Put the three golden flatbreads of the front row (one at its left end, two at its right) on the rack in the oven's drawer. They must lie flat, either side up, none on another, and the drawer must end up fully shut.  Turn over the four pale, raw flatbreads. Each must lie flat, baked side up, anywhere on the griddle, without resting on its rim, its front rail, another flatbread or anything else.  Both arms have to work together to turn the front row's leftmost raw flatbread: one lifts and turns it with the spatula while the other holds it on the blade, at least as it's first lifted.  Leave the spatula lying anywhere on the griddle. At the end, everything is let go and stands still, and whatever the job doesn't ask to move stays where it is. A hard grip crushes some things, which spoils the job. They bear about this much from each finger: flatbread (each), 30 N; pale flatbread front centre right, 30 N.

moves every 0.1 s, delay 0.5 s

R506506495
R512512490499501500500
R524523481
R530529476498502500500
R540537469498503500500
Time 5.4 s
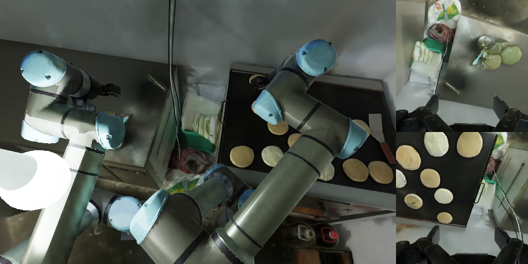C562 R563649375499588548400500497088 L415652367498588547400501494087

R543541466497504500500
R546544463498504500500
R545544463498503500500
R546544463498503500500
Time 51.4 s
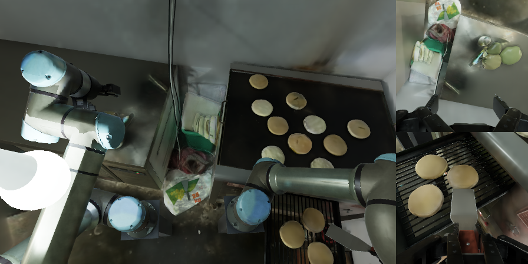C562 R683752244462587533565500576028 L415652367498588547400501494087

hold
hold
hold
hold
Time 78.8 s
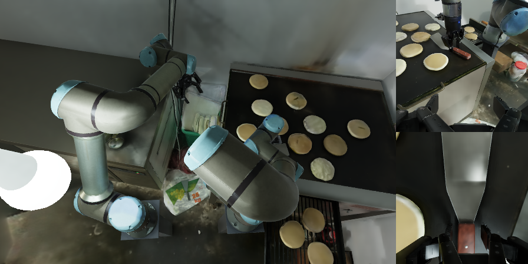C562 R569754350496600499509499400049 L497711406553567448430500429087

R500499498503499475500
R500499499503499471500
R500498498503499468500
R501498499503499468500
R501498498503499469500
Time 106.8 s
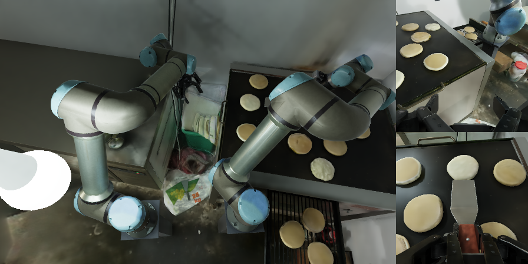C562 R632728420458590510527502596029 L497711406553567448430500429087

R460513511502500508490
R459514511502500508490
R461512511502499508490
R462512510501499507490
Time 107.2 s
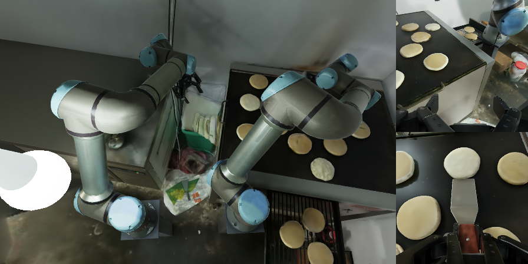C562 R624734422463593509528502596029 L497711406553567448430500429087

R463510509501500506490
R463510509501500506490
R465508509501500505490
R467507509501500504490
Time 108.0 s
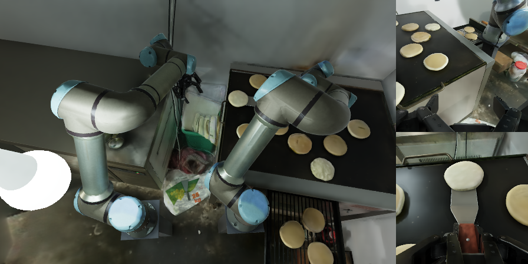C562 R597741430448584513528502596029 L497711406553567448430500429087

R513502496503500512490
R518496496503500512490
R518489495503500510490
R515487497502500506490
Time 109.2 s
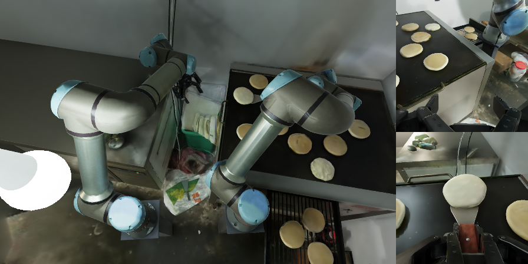C562 R596739430432571518527502596029 L497711406553567448430500429087

R563501491499496499490
R569501490499496499490
R572501490500496499490
R569502490500496499490
R555503492499497498490
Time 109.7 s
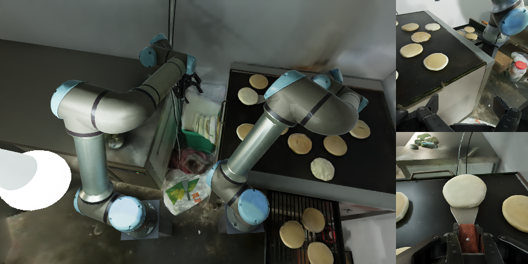C562 R607738429431571516525502597029 L497711406553567448430500429087

R544504493499497496490
R521505496498498494490
R508506498498499492490
R492500501497500487490
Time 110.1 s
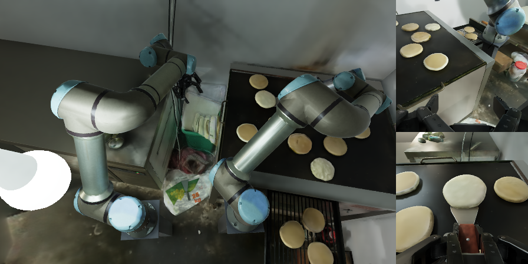C562 R633738425432572513520502598029 L497711406553567448430500429087

R487490503497500482490
R484479503497500477490
R484475503497500476490
R488472502497500477490
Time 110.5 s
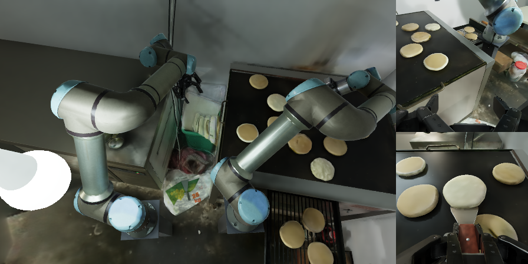C562 R644740423437577509517503598029 L497711406553567448430500429087

R492473502496500478490
R495474501496500479490
R493475501496500479490
R494472501497500482490
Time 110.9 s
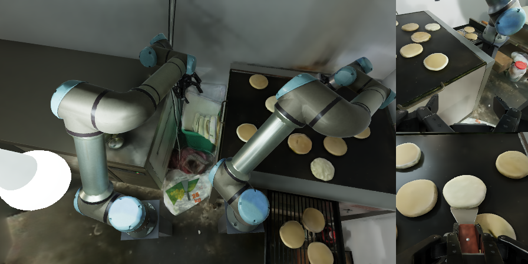C562 R639734424459591506518502598029 L497711406553567448430500429087

R495469502498500485490
R492461502498500486490
R487455502498500486490
R476453504498499489490
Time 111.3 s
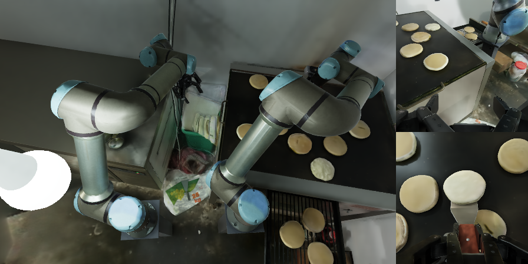C562 R637724424486599501519502598029 L497711406553567448430500429087

R469455506499499493490
R456464508500500497490
R449472509
R442486510
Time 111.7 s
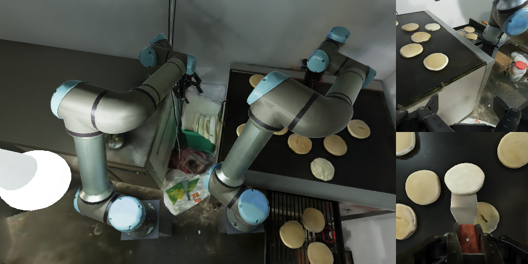C562 R634711425505600497519502598029 L497711406553567448430500429087

R441495510
R449502508
R458503506
R477503503
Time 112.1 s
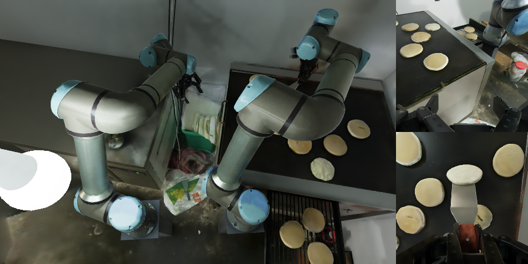C562 R620697427511599497519501598029 L497711406553567448430500429087

R490501501
hold
hold
hold
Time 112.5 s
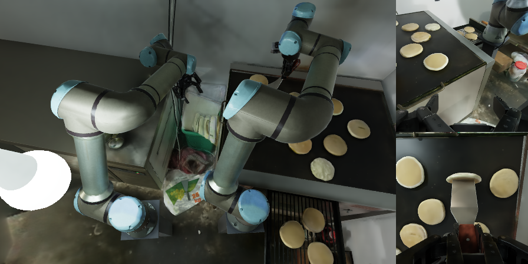C562 R601696431511599497519501598029 L497711406553567448430500429087

hold
R506503497500496501490
R513504494500492503490
R526508488500485506490
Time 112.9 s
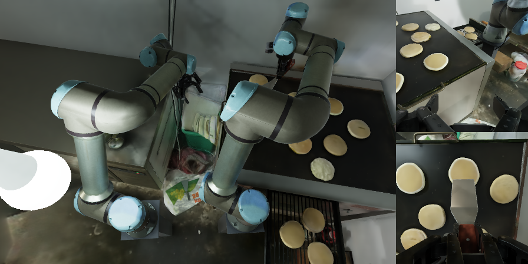C562 R598696431511599497519501598029 L497711406553567448430500429087

R533510485500482507490
R543514480499475509490
R547516479499471510490
R551520477497468512490
R551521477496467512490
R550522477494467512490
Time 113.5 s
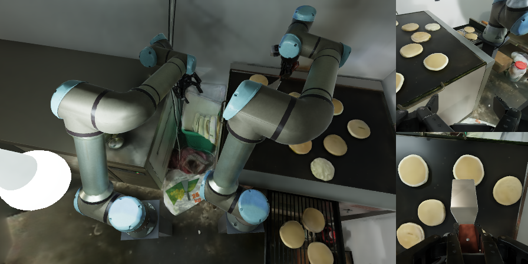C562 R606699427505600498503502600029 L497711406553567448430500429087

R548523477493466512490
R545524477492466511490
R543524476491466510490
R540525475490466508490
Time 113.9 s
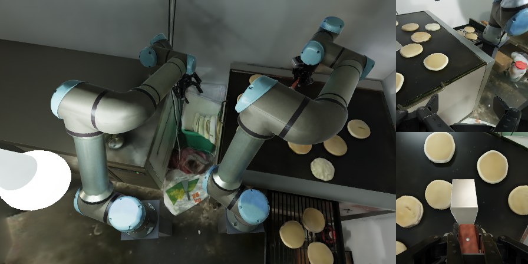C562 R624705419493600495464502593029 L497711406553567448430500429087

R538525474490467507490
R534525473489468506490
R532524473489469505490
R526521475490473503490
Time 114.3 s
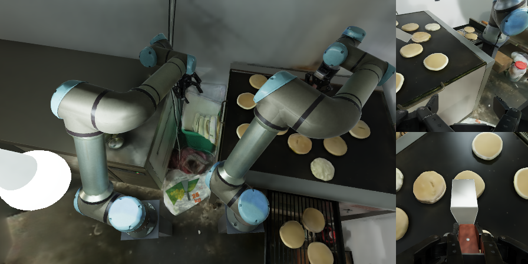C562 R640713410484597480428502569029 L497711406553567448430500429087

R522519478492477502490
R514515483494484502490
R511512487495488501490
R505507493497494501490
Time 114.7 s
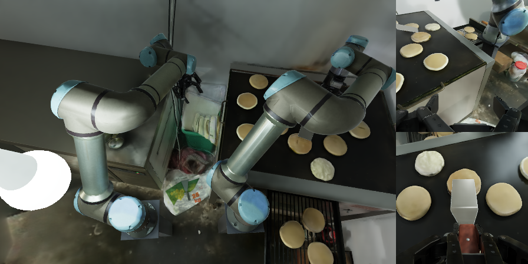C562 R653722400489592461406502533029 L497711406553567448430500429087

R502504497498497500490
hold
hold
hold
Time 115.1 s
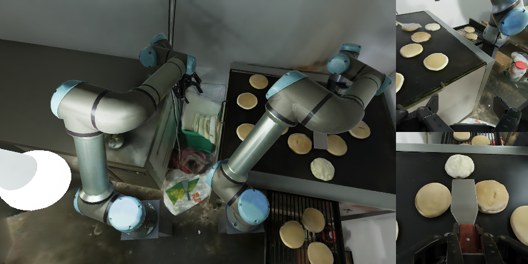C562 R659727394497588452400502509029 L497711406553567448430500429087

hold
R500498496504500500490
R500495492508500500490
R500489483515500500490
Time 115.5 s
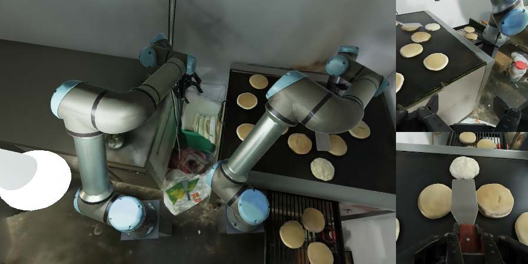C562 R660727393498587451400502507029 L497711406553567448430500429087

R500486479519500500490
R500496479517500500490
R500508483514500499490
R500519485504500500490
R500520484497500500490
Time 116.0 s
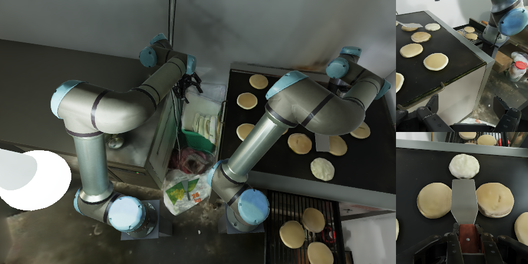C562 R660727390498591459400501507029 L497711406553567448430500429087

R500518487492500500490
R499514489492500500490
R498511490493500501490
R499510491493500501490
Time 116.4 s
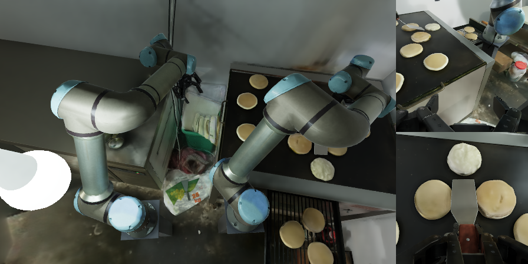C562 R659728383499597476400501507029 L497711406553567448430500429087

R499510490493500500490
R500511489492500500490
R499514481489500500490
R499517475487500501490
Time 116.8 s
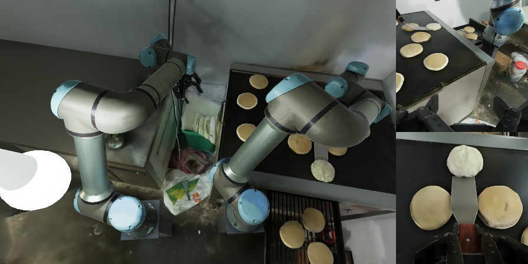C562 R659734379498594466400501507029 L497711406553567448430500429087

R498514471489500501490
R498511470491500501490
R498507471494501500490
R500504474496500500490
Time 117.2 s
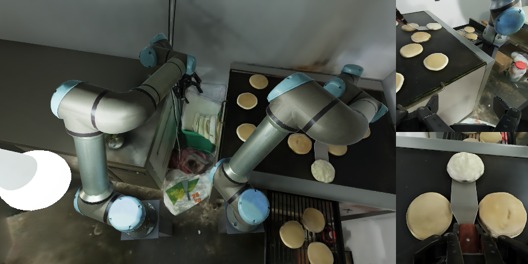C562 R659738375498590457400501507029 L497711406553567448430500429087

R500504488494500500490
R501504500491500501490
R501499514488500500490
R501494517488500501490
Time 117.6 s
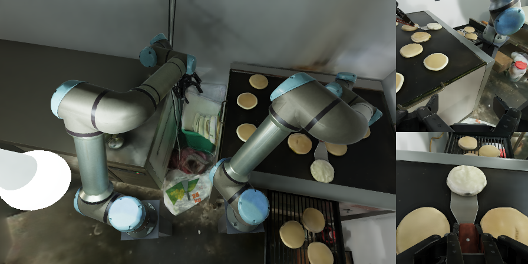C562 R658742364497584445400501507028 L497711406553567448430500429087

R501488518490500500490
R501486515493500500490
R500490509
R500496504
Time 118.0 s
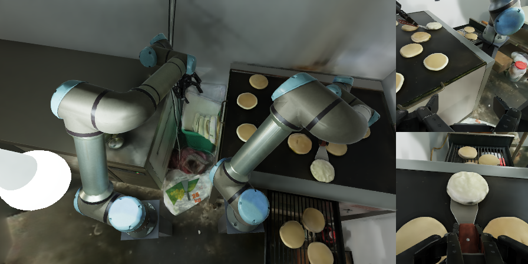C562 R658744362496578437400501507028 L497711406553567448430500429087

hold
hold
hold
hold
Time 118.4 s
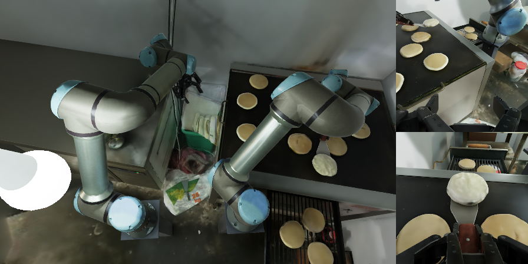C562 R658739368496571430400501507028 L497711406553567448430500429087

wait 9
R500498497502496500490
R501496494503492500490
R501492489505485501490
R502490487506481501490
R501490481506474501490
R502491478505469501490
R502493474503465501490
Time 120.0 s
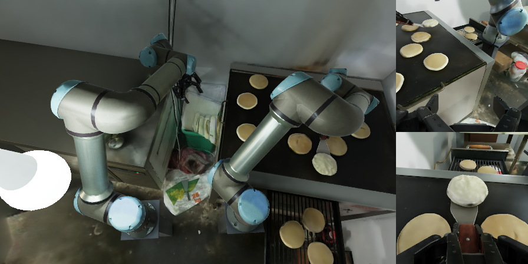C562 R658739367499572431400501502028 L497711406553567448430500429087

R503495474502464501490
R503497474501465500490
R502497474501465500490
R502498475501465500490
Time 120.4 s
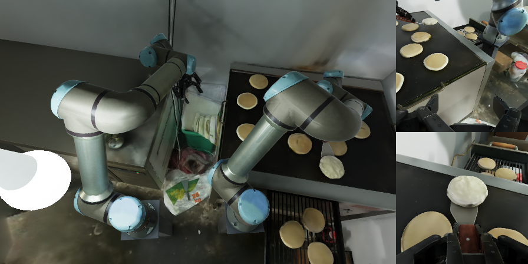C562 R658736361518577439404500472028 L497711406553567448430500429087

R501498475500465500490
R502502477499466498490
R502505477498468496490
R502508480499473496490
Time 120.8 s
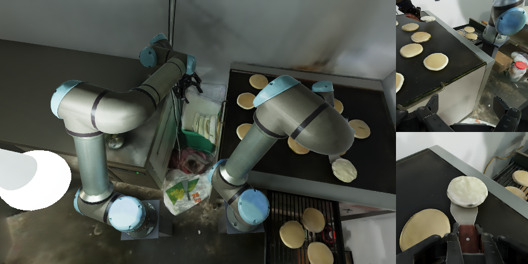C562 R659735352542579455427500432028 L497711406553567448430500429087

R502509483499477497490
R502508490501487502490
R503507495501494507490
R508498498502500514490
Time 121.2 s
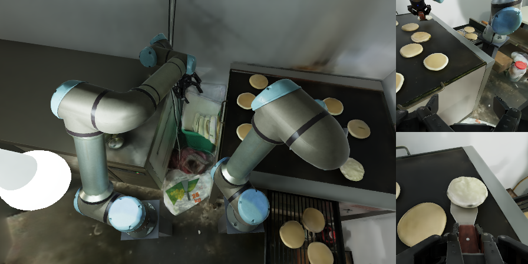C562 R659736344559577477463501407028 L497711406553567448430500429087

R513489498503500518490
R516477498504500521490
R516473497504500523490
R512470498504500522490
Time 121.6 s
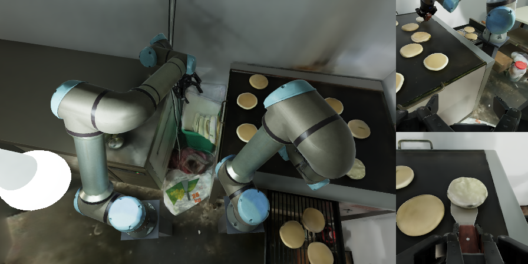C562 R660740339561579490482501402028 L497711406553567448430500429087

R508472498504500521490
R505473499504500521490
R507473499504500521490
R506471499503500518490
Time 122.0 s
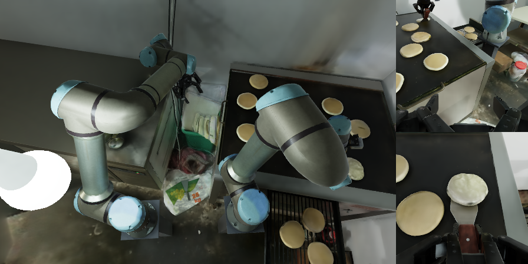C562 R665734339539592493483500402028 L497711406553567448430500429087

R504469499503500515490
R508461498502500513490
R513455498502500513490
R524453496502500510490
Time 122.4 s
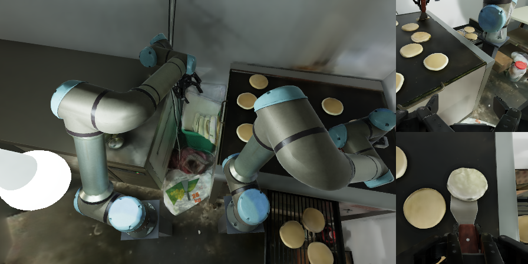C562 R667724338511599498482500402028 L497711406553567448430500429087

R531455495502500507490
R544464492501501503490
R551473492
R557487490
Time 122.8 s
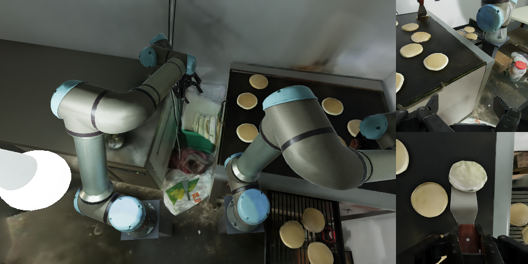C562 R670710338493600501482500402028 L497711406553567448430500429087

R558495490
R551502491
R542503493
R523503496
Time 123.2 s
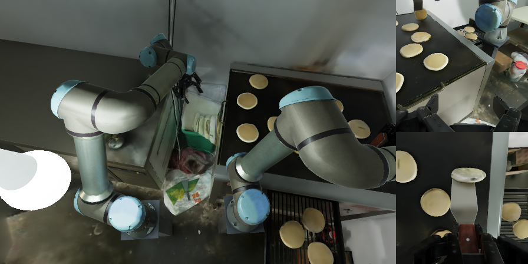C562 R684696335487599503482500402028 L497711406553567448430500429087

R510501497
hold
hold
hold
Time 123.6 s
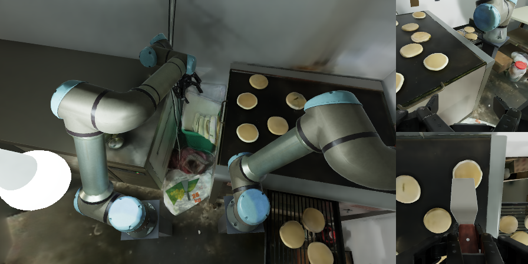C562 R703696332487599503482500402028 L497711406553567448430500429087

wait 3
R490503503500500497490
R481505507499500494490
R464510512498500488490
R456513515497500485490
R442519517497500481490
R437520518497500479490
